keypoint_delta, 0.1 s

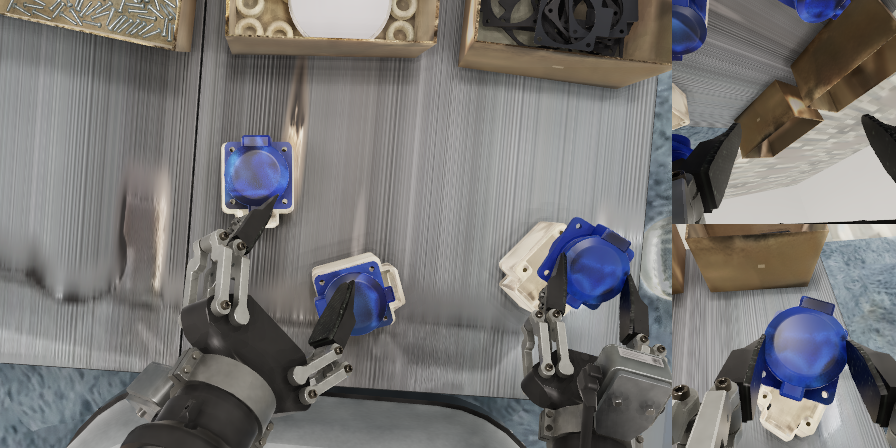R 221 572 -58, 25 62 74, 96 -5 -27, 53. L 2 510 -31, 36 72 60, -62 -29 73, 77. Camera 712, 4 100 -3, 100 -4 0

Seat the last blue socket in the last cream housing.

R491495510536509485500515476 L500500500497499504503501497
